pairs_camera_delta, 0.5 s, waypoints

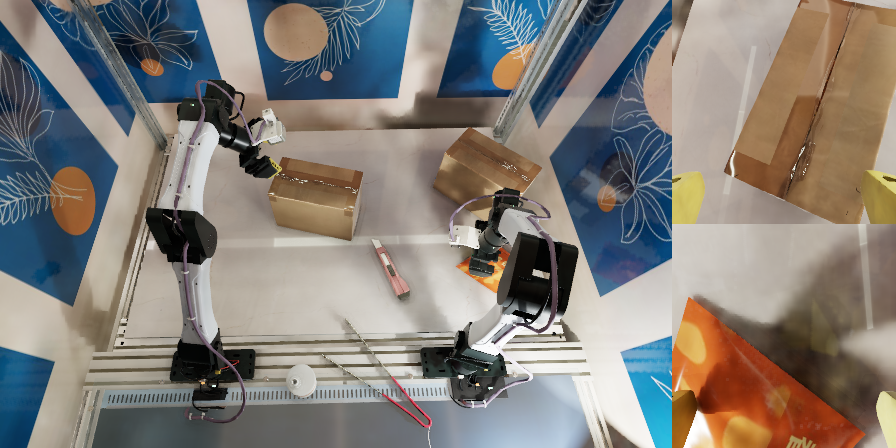R 392 79 1062, 2 37 93, 25 -90 36, 91. L -148 -170 954, 67 21 72, 15 91 -40, 77. Camera 998, -1 -50 -87

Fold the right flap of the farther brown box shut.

R: position x=-3 y=-20 z=+14 rotation rx=+0.1 ry=+0.5 rz=-1.3 grip=+1 | L: position x=+0 y=+0 z=+0 rotation rx=-0.1 ry=-0.1 rz=+0.0 grip=+1
